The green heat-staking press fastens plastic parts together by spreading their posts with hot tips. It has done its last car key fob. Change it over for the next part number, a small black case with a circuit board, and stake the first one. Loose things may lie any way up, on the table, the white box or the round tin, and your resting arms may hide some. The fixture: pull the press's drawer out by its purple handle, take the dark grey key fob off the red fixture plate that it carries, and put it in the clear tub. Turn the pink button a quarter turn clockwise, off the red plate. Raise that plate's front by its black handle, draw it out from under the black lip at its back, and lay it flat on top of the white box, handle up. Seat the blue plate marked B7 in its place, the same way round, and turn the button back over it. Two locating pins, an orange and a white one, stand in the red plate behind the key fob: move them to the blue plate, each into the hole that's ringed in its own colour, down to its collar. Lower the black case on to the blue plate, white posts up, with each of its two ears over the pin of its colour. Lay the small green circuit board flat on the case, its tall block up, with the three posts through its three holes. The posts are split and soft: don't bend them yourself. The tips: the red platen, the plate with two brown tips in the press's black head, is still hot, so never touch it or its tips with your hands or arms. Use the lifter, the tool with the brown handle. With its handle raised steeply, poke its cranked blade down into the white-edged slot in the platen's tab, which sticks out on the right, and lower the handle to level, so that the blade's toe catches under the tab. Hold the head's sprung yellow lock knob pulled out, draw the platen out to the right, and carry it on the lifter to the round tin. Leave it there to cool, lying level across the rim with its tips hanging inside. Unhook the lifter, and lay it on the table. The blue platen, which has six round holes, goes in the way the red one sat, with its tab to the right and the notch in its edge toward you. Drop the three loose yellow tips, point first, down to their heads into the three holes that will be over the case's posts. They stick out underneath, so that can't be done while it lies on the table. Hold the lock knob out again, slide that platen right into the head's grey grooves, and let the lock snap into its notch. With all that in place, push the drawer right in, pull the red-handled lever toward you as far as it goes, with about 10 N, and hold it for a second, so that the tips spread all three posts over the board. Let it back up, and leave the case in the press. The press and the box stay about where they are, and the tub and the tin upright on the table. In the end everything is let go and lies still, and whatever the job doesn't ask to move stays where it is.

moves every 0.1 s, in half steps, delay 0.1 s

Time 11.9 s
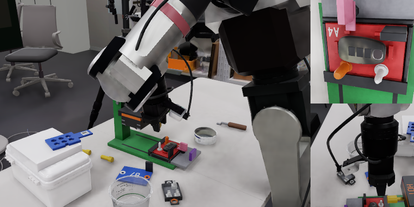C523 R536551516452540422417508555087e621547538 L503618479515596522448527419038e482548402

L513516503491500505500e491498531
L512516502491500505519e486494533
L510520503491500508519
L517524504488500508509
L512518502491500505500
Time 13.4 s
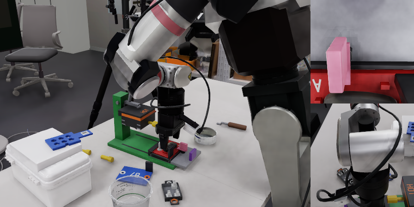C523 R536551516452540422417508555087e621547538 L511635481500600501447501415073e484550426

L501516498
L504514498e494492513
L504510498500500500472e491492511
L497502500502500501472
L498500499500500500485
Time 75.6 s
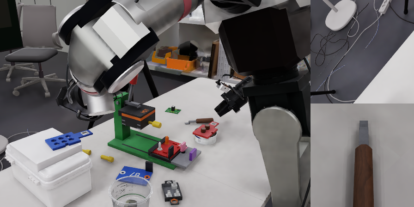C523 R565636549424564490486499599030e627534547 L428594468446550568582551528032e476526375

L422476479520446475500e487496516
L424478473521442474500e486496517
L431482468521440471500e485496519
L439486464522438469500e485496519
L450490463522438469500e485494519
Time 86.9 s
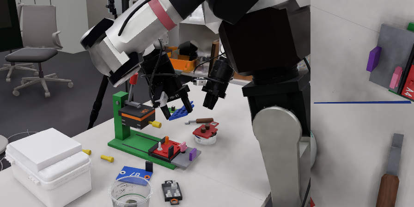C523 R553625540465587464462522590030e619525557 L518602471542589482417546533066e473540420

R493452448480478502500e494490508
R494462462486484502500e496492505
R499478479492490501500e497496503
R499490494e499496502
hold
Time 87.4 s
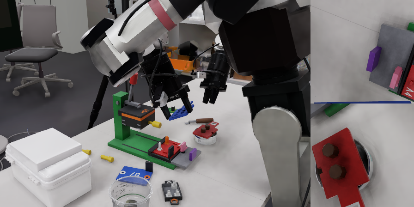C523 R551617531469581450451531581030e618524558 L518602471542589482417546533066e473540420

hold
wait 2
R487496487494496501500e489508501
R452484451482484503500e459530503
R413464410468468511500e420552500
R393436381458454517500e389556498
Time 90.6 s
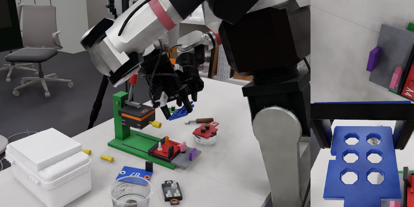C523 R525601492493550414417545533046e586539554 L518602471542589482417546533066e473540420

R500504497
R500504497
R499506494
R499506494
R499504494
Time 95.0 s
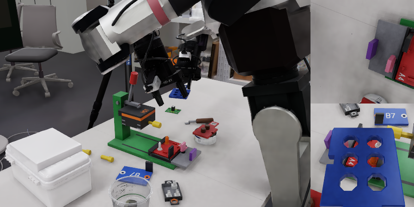C523 R524599527478558421404500527030e592531559 L513591474542589482417546533076e468533422

hold
hold
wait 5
L497504500502500501500e500502497
L490516500507504503500e504508488
L478532498515510507500e507516475
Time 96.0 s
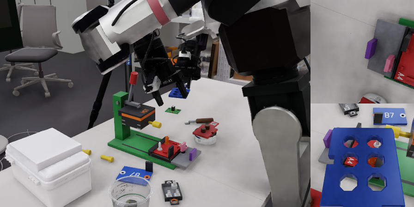C523 R524599528478558421404500527030e592531560 L512592474540590483417544535076e469534420

L470544496518514509500e512522463
L462552490522518515500e516528454
L456558485525522517500e521530445
L451560478522524520500e525528440
L444558470520526523500e526526439
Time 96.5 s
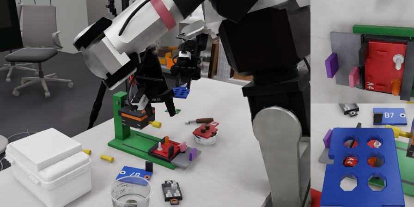C523 R524599528478558421404500527030e592531560 L501606471524597497421521558076e473540409

L444554465517530527500e529522439
L443548459513530528500e530518440
L449540459510528526500e530514444
L453532460504526524500e527510450
L460524463501522521500e524508460
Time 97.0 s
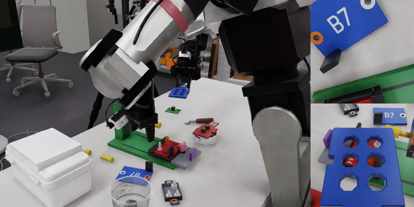C523 R524599528478558421404500527030e592531560 L486618461499600505440496580076e479544395

L471516469500516516500e519504467
L484508479500510510500e512502479
L493504492e505500491
hold
hold
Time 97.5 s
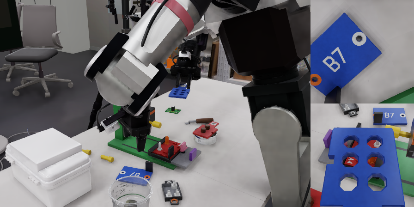C523 R524599528478558421404500527030e592531560 L482620458492600505447491584076e482545391

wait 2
L493506502500504503500e499500502
L473516514500518513500e497502513
L446528529500534526500e494506526
L431536542498550534500e491508537
L421536547495562542500e490506544
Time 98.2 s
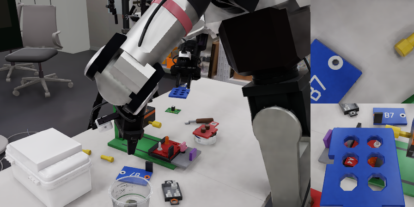C523 R524599528478558421404500527030e592531560 L472625462476597509472485595076e481546395

L418528554491568547500e490506548
L422520555485568547500e492504548
L433510551485562544500e493502543
L451504542487550536500e494500533
L471500526491530521500e497500520
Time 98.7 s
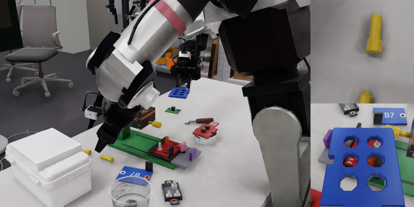C523 R524599528478558421404500527030e592531560 L453630475448583521534498594076e480547404

L490498512497510507500e498500509
L499500504
hold
hold
hold
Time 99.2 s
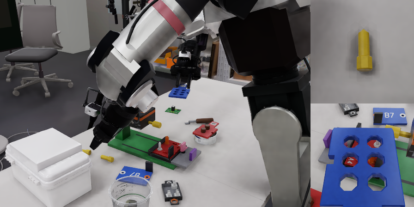C523 R524599528478558421404500527030e592531560 L452630476446581522538500592076e479547406

L497498503500502500500e501500498
L498498506503504500500e502502494
L495498509507508501500e506502487
L491496511509514502500e509504476
L487490513510518503500e512506469
L480484512512522507500e516506464
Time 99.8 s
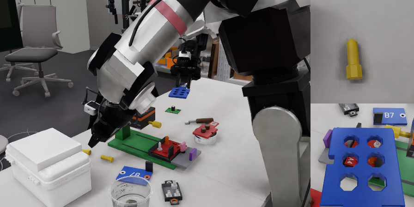C523 R524599528478558421404500527030e592531560 L450629480448579533548496588076e481548402

L475480508512524510500e518504458
L470474502512526514500e521504455
L464466497512530520500e525502450
L460458486510532526500e525500446
L458452476508532532500e528496443
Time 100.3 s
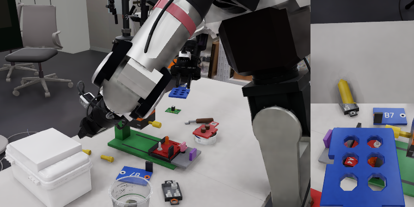C523 R524599528478558421404500527030e592531560 L441620481448565555571498570076e487548390

L458448466506534538500e531492443
L462444454502536542500e532488441
L467442445496538546500e533484440
L475442439492538548500e534482442
L483442432488538550500e535478444
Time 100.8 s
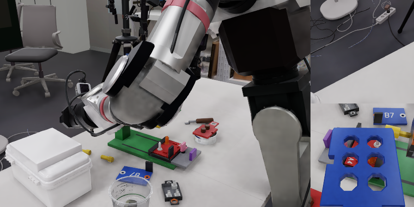C523 R524599528478558421404500527030e592531560 L432605470450544574586531540076e495545376

L492446427484538551500e534474445
L502452424481540552500e536474449
L513458423481540549500e533470452
L517462424479538545500e529468457
L522468428479538542500e529468461
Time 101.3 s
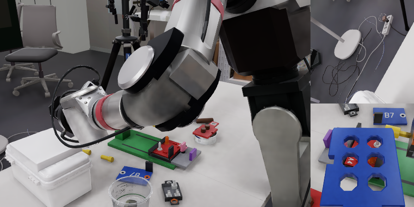C523 R524599528478558421404500527030e592531560 L434592451462536585569572500076e503538363

L527474432477536541500e525468466
L527482434478532534500e522468469
L529484441480530528500e519472474
L526488449481528523500e516476480
L521490458485522519500e513480484
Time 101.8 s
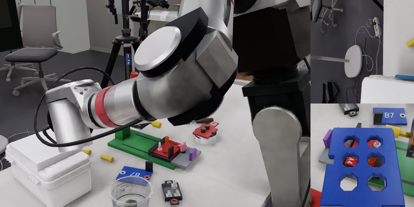C523 R524599528478558421404500527030e592531560 L441588435477544587539586467076e508531356

L514492470490516512500e509484489
L509496482495508506500e505490494
L503498493e503496497
hold
hold
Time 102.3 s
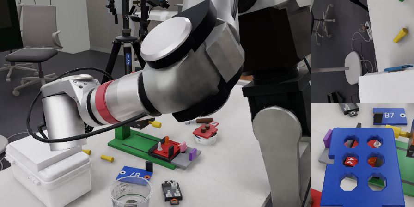C523 R524599528478558421404500527030e592531560 L444587431481546586531586461076e510528354

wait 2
L501506498499498494500e497498500
L508524491503488477500e494494498
L518550478505474455500e493490497
L526576462502462437500e489486494
L532594441501452426500e487482494
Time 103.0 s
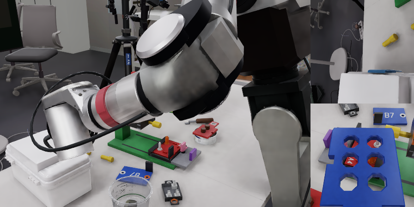C523 R524599528478558421404500527030e592531560 L446596427480550584562573472076e508526353

L540606419496444422500e487480494
L547612394489438422500e487478494
L549606378485436426500e487478494
L550594371480438435500e488478496
L546574376479444450500e491480495
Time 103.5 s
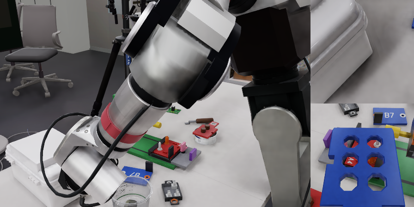C523 R524599528478558421404500527030e592531560 L458623399477572565597513519076e505522352

L537550396482456465500e494484495
L526530433488474480500e497490497
L510512475495492493500e498496499
L504502495
hold
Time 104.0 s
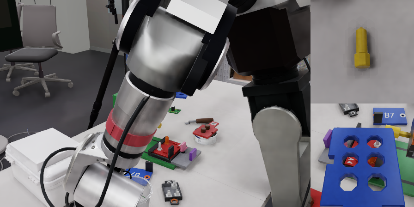C523 R524599528478558421404500527030e592531560 L463630385477581554592500539076e504519351

hold
hold
L497508507500500500479
L493516518500500500479
L492520522503498500489
L496512515
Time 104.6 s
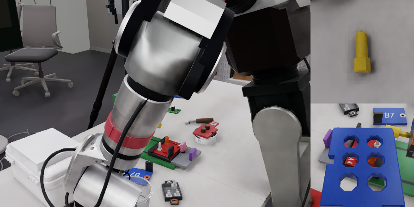C523 R524599528478558421404500527030e592531560 L462632387477581554592500540056e503521352

L497512516500500500479
L494518521500500500479
L492520522503500500489
L496514515
L496514515
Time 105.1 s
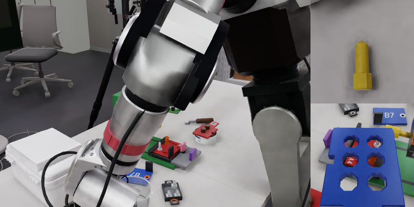C523 R524599528478558421404500527030e592531560 L461636391476580555592500540035e502526355

L495520516
L494522521
L494522521
L492522519
L493522518
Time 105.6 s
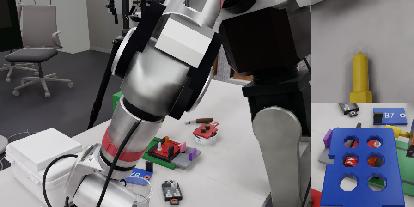C523 R524599528478558421404500527030e592531560 L459641396477580555592500540035e501531358

L496516515
L497512510
L495512509
L499508507500500500473
L502504504502500501473
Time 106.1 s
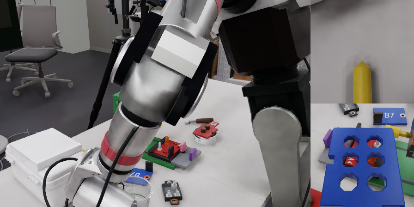C523 R524599528478558421404500527030e592531560 L458644398476580555592500540022e500534361

L502502501500500500486
L503502500500498500492
L503502500500500500492
L500502500500500500492
L500478500
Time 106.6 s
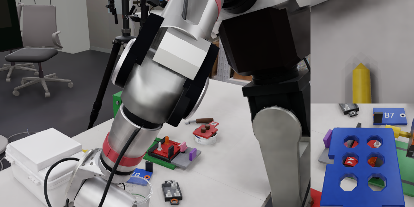C523 R524599528478558421404500527030e592531560 L458644398476580555592500540017e500532360

L502456501
L512430504
L527418511
L542416518
L551420523
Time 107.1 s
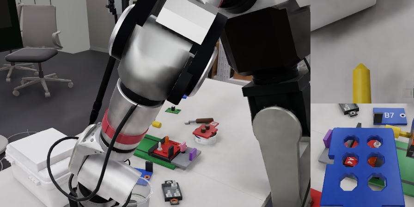C523 R524599528478558421404500527030e592531560 L463627401476580555592501540017e502519352

L555422524
L552422524
L530454514
L507486503
hold
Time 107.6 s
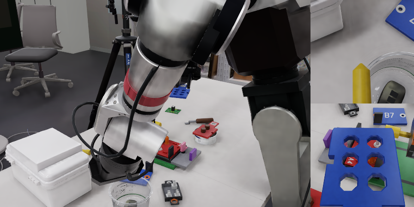C523 R524599528478558421404500527030e592531560 L473613405476580555592500540017e508507347

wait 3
L498500506501496498490e500502500
L494502521507486495490e502514501
L489502545514472488490e507528503
L487500567519460482490e508542506
L488498588526452474490e508554512
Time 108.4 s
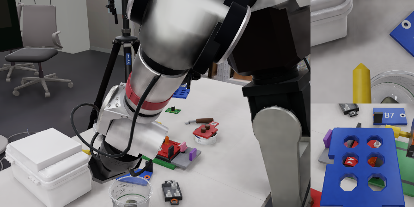C523 R524599528478558421404500527030e592531560 L470614413471578556581489557017e508512348

L493494607532446467490e509566518
L499490625535442459490e506574525
L512482641539442452490e501580534
L525472654541448446490e499582543
L540460661540454440490e496582553
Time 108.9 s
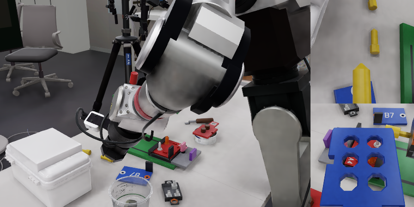C523 R524599528478558421404500527030e592531560 L472611446470571564527442577017e510530356

L554446662539460436490e492580561
L569434660535470434490e489574568
L580426649533480434490e488568572
L587418634527488437490e488558572
L589416613520494444490e486548571
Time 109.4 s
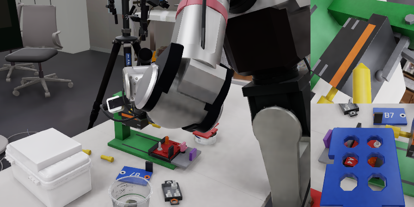C523 R524599528478558421404500527030e592531560 L491594485493562578464426556017e508548371

L582420592516500454490e487538564
L573432569512504463490e490528554
L556448548507504472490e493520541
L534466528505504484490e496510525
L512486510502502494490e498504509
